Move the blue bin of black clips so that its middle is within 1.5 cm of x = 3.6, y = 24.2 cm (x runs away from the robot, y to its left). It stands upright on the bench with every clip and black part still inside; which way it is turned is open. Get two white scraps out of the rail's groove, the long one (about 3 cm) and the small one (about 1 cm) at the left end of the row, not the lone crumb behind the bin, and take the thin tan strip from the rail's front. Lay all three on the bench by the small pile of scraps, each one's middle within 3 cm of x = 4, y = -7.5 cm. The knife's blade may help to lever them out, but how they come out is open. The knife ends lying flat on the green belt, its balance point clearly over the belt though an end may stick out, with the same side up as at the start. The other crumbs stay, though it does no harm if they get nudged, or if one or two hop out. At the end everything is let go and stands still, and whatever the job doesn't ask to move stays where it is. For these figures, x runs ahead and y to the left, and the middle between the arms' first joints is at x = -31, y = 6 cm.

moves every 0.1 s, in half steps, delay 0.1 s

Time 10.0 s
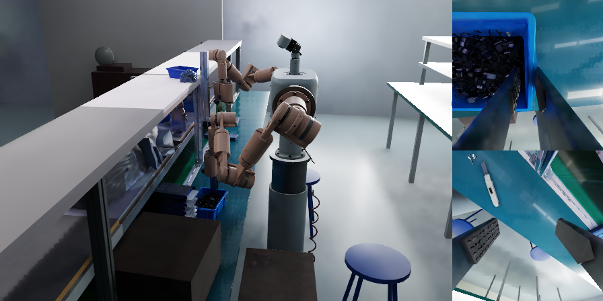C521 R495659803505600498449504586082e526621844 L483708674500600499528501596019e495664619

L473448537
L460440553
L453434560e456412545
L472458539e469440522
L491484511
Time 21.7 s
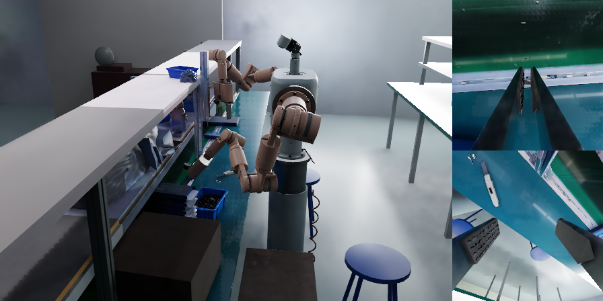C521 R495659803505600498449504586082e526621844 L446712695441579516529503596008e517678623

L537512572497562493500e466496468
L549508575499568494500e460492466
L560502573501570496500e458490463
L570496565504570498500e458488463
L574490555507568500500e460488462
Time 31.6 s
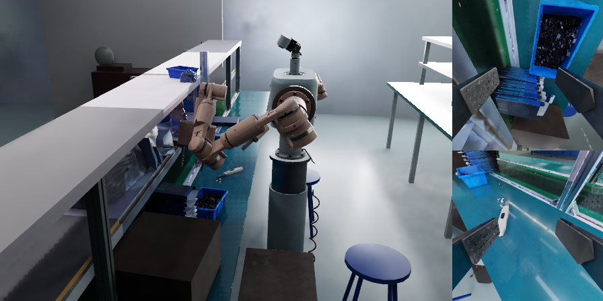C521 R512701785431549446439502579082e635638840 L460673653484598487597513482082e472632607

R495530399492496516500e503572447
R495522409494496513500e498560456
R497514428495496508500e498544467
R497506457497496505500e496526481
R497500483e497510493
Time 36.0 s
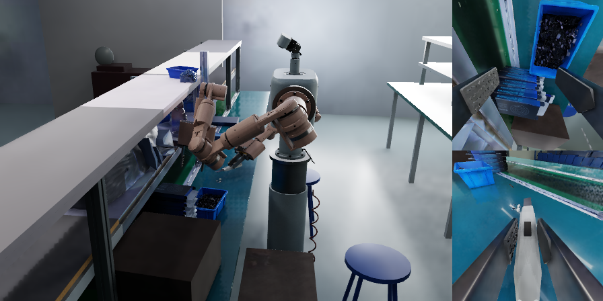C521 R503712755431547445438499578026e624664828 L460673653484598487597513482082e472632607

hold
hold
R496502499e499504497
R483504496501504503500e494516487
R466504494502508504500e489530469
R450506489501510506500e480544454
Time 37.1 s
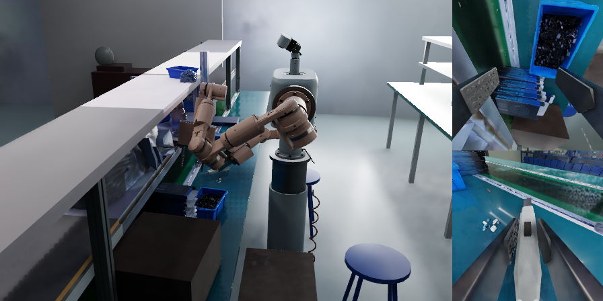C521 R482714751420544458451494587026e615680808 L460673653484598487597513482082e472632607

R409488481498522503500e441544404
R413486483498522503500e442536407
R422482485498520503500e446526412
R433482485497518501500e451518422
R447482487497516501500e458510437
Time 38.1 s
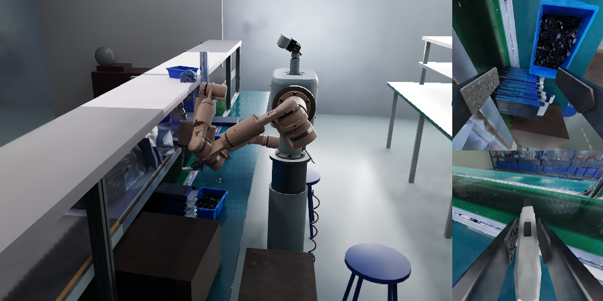C521 R453710746411540480477497597026e593691775 L460673653484598487597513482082e472632607

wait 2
R486506503498502499500e487502494
R448524507498510496500e452504475
R407538503499518494500e414504453
R386536488500520493500e389496439
R387524469500516493500e386486437
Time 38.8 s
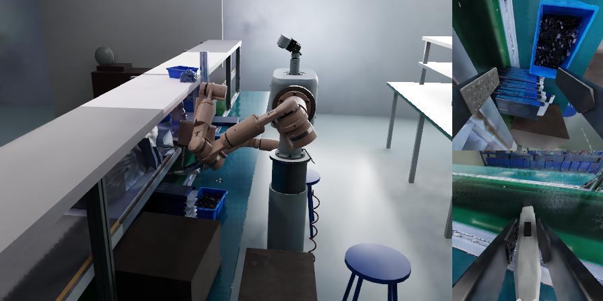C521 R440717748411544489487499599026e584691770 L460673653484598487597513482082e472632607

R405508459501510496500e402480445
R441500466e438484464
R475494484e475492486
R493498496
hold
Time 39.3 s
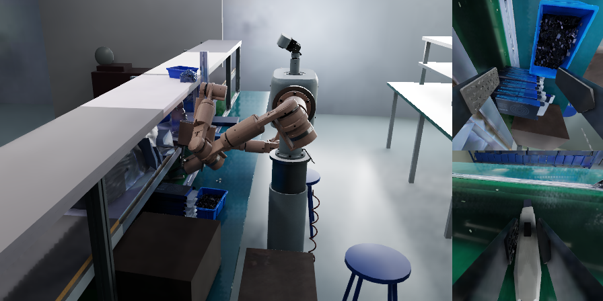C521 R424719741412546494493499600026e566688760 L460673653484598487597513482082e472632607

hold
hold
R500500500500502500514
R500500500500502500506
hold
hold
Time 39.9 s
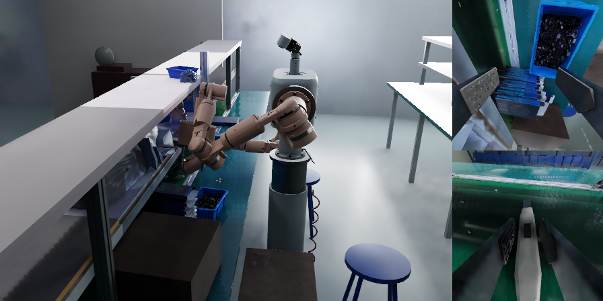C521 R424719741411546495494499600032e566688759 L460673653484598487597513482082e472632607

hold
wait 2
R507488500
R513476502
R528464501
R539456502e528508511
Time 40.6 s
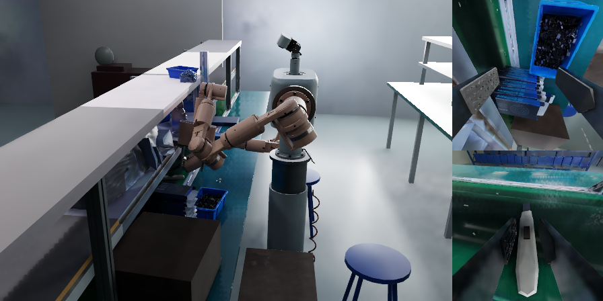C521 R426713742411546495494499600032e567688759 L460673653484598487597513482082e472632607

R526474500e517506514
R506492502
hold
hold
hold
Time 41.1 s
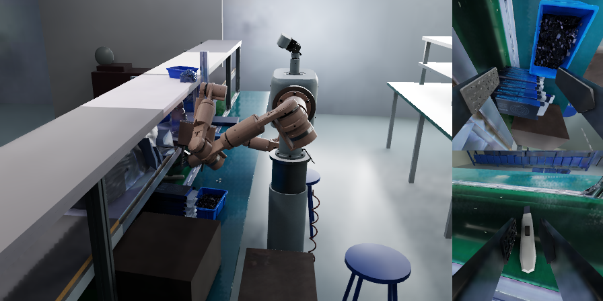C521 R429710742411546495494499600032e569689760 L460673653484598487597513482082e472632607

R502504487497498498500e496500502
R504508450494496491500e482498498
R510512408493494486500e465494491
R515512386493494481500e451490487
R522514386497498479500e441484485
R523508403502502479500e436482484
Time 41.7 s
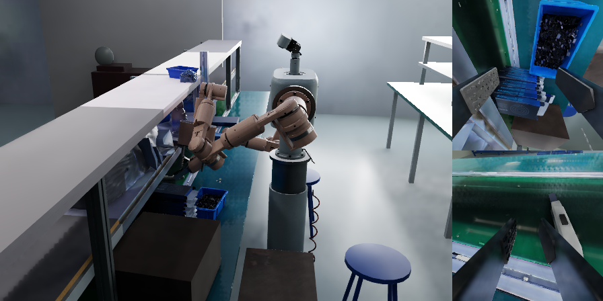C521 R434715719420559490493508599032e561687758 L460673653484598487597513482082e472632607

R524504430507506483500e438480485
R520498455509510489500e447480489
R513494477511510495500e459484493
R507494490508506498500e476490496
R499494497e491496499
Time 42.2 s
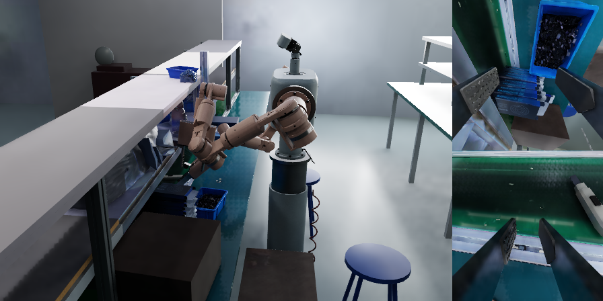C521 R439716709426567500502503600032e549683755 L460673653484598487597513482082e472632607

hold
hold
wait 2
R504506479499502494500e481490492
R512518448498510482500e438462474
R516514443503520478500e410436458
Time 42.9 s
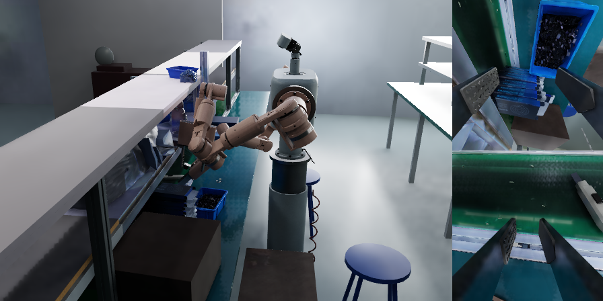C521 R440718706429570501505503600032e546681754 L460673653484598487597513482082e472632607

R509496468507518486500e428442464
R500490488505506496500e468472484
R498496496
hold
hold
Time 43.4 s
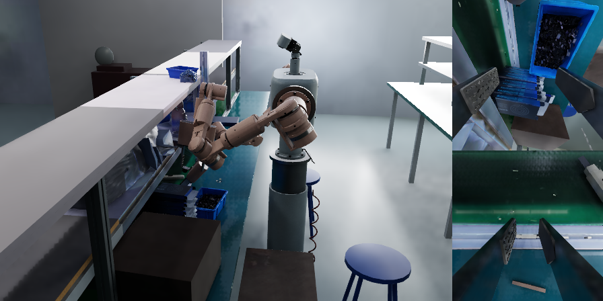C521 R441718700435576509515500599032e533672749 L460673653484598487597513482082e472632607

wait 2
R502502501
hold
R502504501
R502504501e487496513
R502504501e483494515
R499502502
R500504500
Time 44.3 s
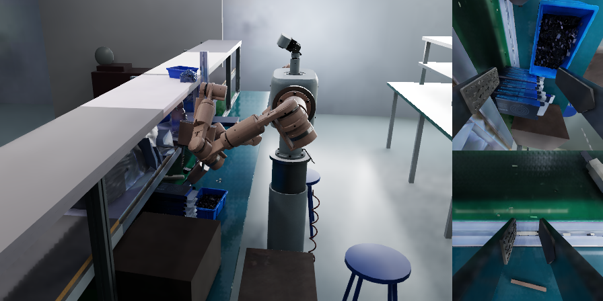C521 R442720700436576509515500599032e532672750 L460673653484598487597513482082e472632607

R502504501
R502504501
R502504501e486494510
Re486494510
hold
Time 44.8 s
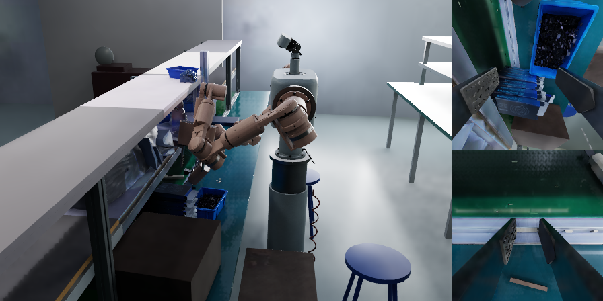C521 R443721700436576509514500599032e531672751 L460673653484598487597513482082e472632607

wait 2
R497502501
R496502502
R498502503
R499504502
R497504501
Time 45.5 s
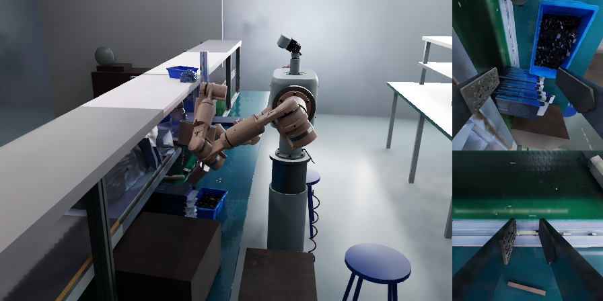C521 R442721700436576509515500599032e530671752 L460673653484598487597513482082e472632607

R500504500e488494507
R500504500e488494507
R499502502
R500504500
R500506500
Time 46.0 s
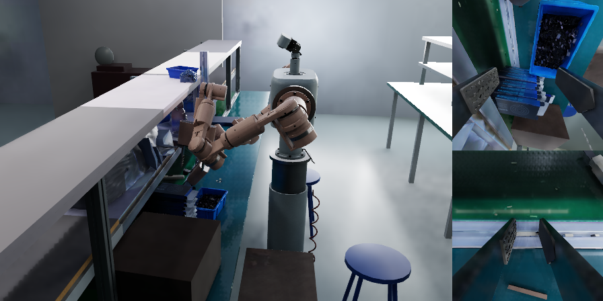C521 R442722700435576509514501599032e529671753 L460673653484598487597513482082e472632607

R500504500
R500500500
hold
R502500501
R503498499
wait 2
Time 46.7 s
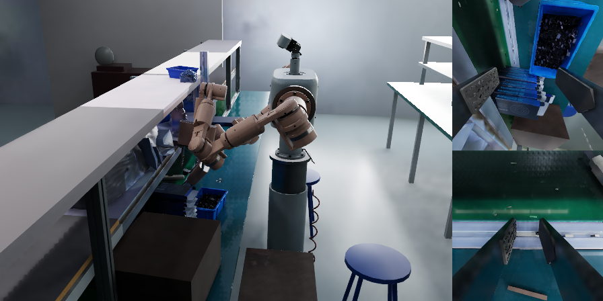C521 R442722700435576509514500599032e529671753 L460673653484598487597513482082e472632607

hold
hold
R500502500500500500526
R500504500500500500526
R500502500500500500507
hold
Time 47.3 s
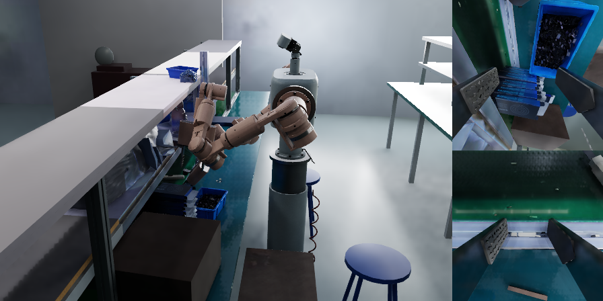C521 R442722700435576509514501599057e529671753 L460673653484598487597513482082e472632607

R500492500
R500484500
R500488500
hold
hold
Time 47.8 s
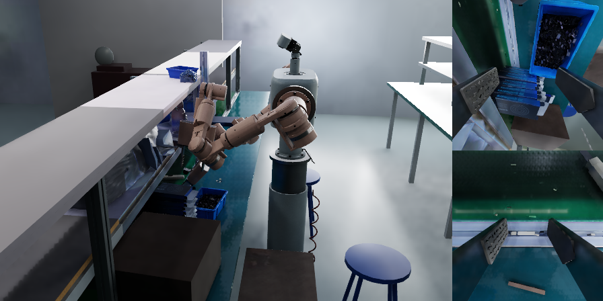C521 R442720700436576509515500599057e529671753 L460673653484598487597513482082e472632607

hold
R500500500500500500473
R500500500500500500473
R500500500500500500493
hold
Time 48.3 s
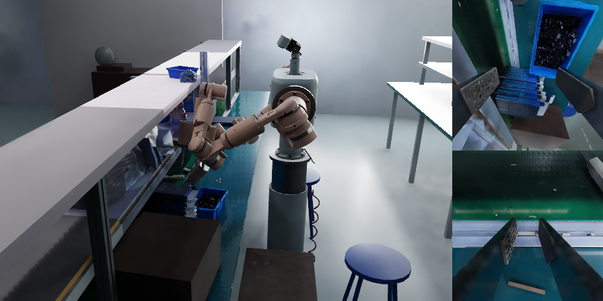C521 R442720700436576509515500599031e529670753 L460673653484598487597513482082e472632607

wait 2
R500502500
R499504497
R499504497
R499502497
R499504497
R500504500
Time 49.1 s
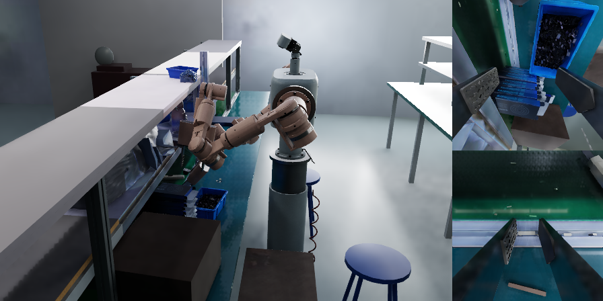C521 R442721700436576509515500599031e529670753 L460673653484598487597513482082e472632607

R500504500
hold
R500502500
R500504500
hold
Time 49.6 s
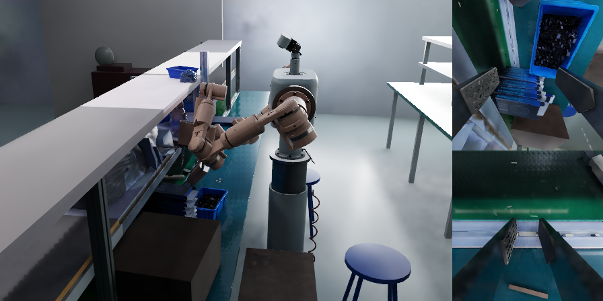C521 R442722700436576509515500599031e529670753 L460673653484598487597513482082e472632607

R500502500
R500504500
R500504500
R500500500
hold
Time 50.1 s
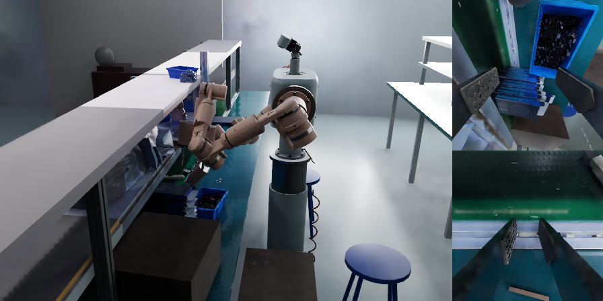C521 R442722700435576509515500599031e529670752 L460673653484598487597513482082e472632607

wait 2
R500502500500500500529
R500504500500500500529
R500504500500500500508
hold
R502492501
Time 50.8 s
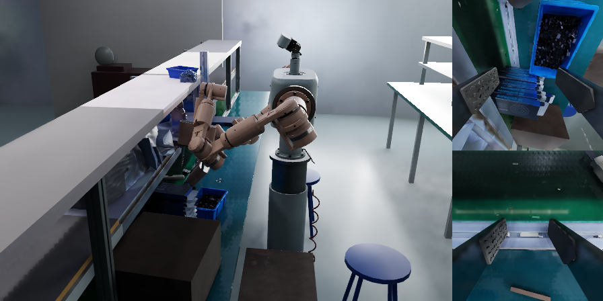C521 R441722699435575509514501599059e529670752 L460673653484598487597513482082e472632607

R501480503
R499486502
hold
hold
hold
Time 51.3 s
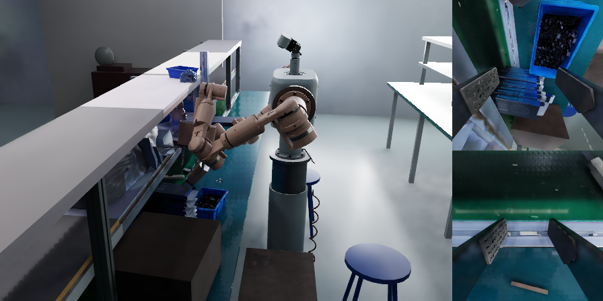C521 R442720699436576509515500599059e529670752 L460673653484598487597513482082e472632607

R500500500500500500471
R500500500500500500471
R500500500500500500492
hold
hold
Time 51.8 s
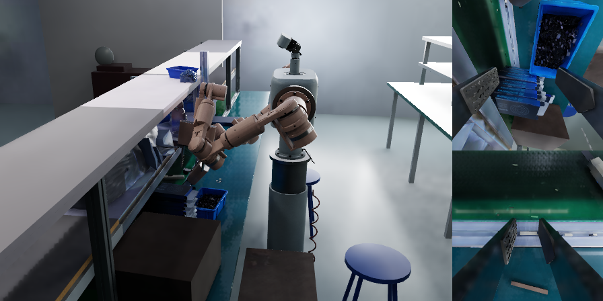C521 R442720700436576509515500599031e529670752 L460673653484598487597513482082e472632607

hold
R499500502
R501504503
R501504503
hold
R500504500
R499506502
R500504500
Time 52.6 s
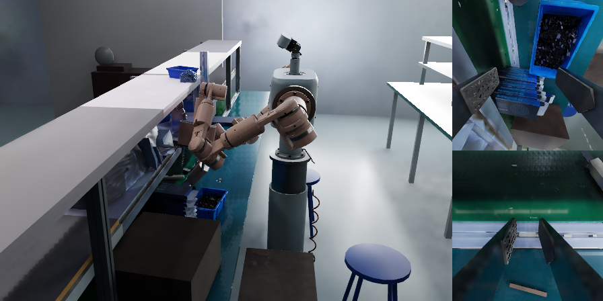C521 R442721700435576509515501599031e529670753 L460673653484598487597513482082e472632607

R500504500
R500506500
R500506500
R502504501
R502504501
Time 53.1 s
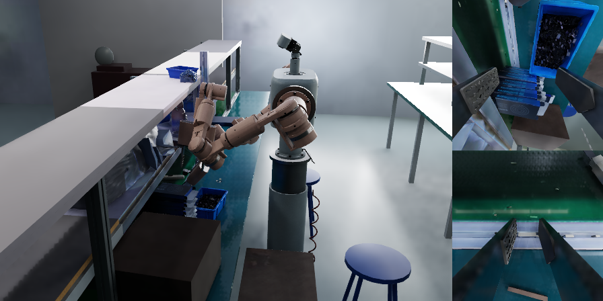C521 R442722700435576509514500599031e529671753 L460673653484598487597513482082e472632607

hold
R500500500
hold
R502500501
R503498499
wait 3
R502502501500500500531
R500502500500500500531
R500502500500500500509
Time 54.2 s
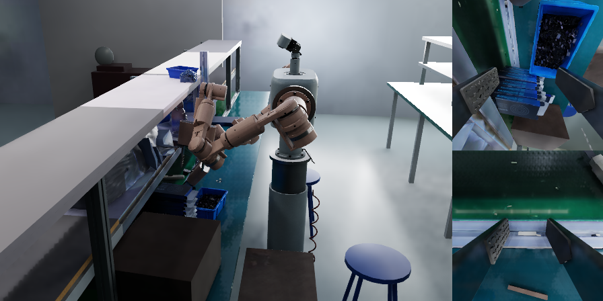C521 R442722700435576509514500599057e529671753 L460673653484598487597513482082e472632607

hold
R500490500
R500480500
R500486500
R500496500
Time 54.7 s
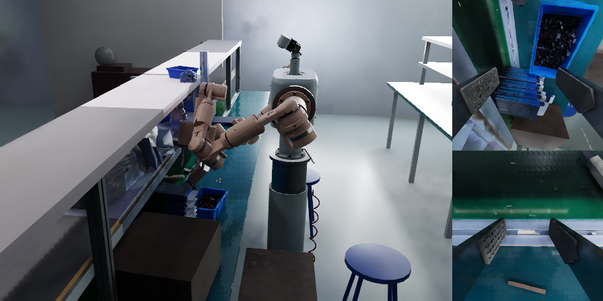C521 R443721700436576509515500599061e529671753 L460673653484598487597513482082e472632607

hold
hold
R499500502500500500469
R500500500500500500469
R500500500500500500492
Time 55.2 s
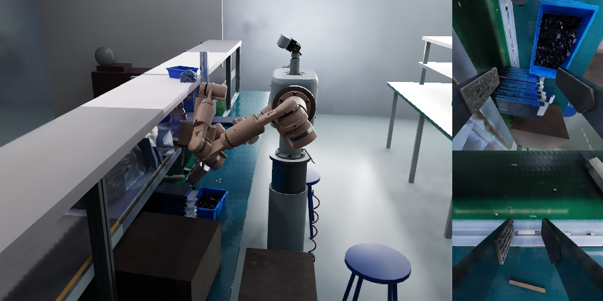C521 R443720700435576509515500599035e529671753 L460673653484598487597513482082e472632607

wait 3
R498500499
R498504499
R498504499
R498502499
R498504499
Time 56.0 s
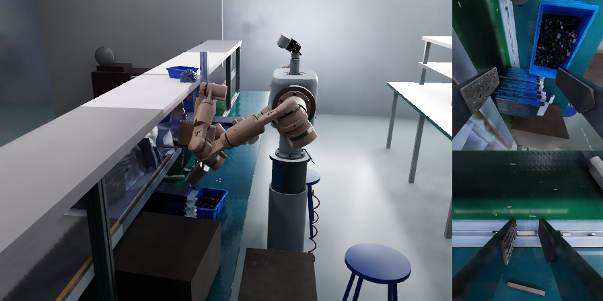C521 R442721700436576509515500599031e529671753 L460673653484598487597513482082e472632607

R500504500
R500504500
R500504500
R500504500
R500504500
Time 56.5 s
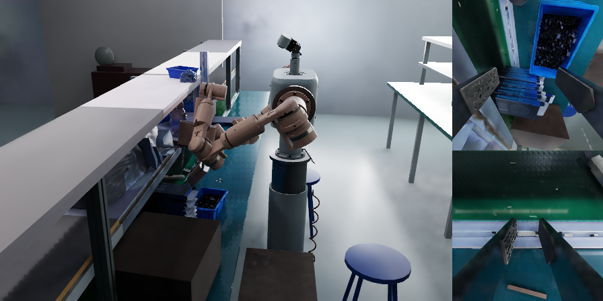C521 R442722700436576509515500599031e529671753 L460673653484598487597513482082e472632607

R500504500
R500504500
R500504500
hold
R500500500
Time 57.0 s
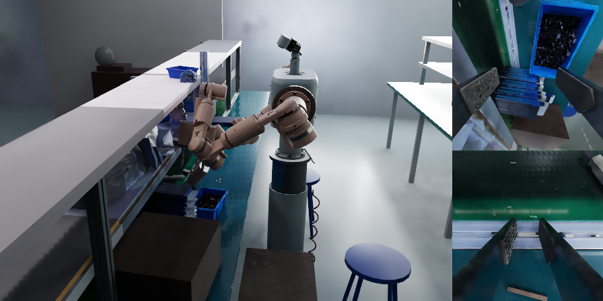C521 R442722700435576509515500599031e529671753 L460673653484598487597513482082e472632607

hold
hold
R502500501
hold
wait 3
R500500500500500500533
